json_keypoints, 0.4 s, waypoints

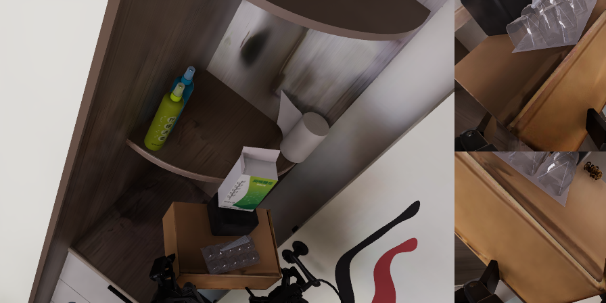R 229 -441 352, 85 12 -51, 41 -75 52, 88. L 257 -232 358, 74 -55 -40, -68 -56 -48, 88. Camera -125 197 1415, 51 -44 -74, -22 -90 38
{"right": {"points": [126.8, -454.6, 413.2, 206.9, -400.2, 324.2, 251.2, -480.9, 379.9]}, "left": {"points": [168.8, -166.8, 405.7, 220.9, -262.4, 331.9, 293.5, -202.3, 383.7]}}

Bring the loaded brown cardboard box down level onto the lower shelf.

{"right": {"points": [127.3, -453.2, 409.5, 207.8, -398.1, 321.3, 252.1, -478.4, 377.0]}, "left": {"points": [167.2, -168.5, 401.5, 218.1, -264.9, 328.1, 291.4, -205.5, 379.7]}}
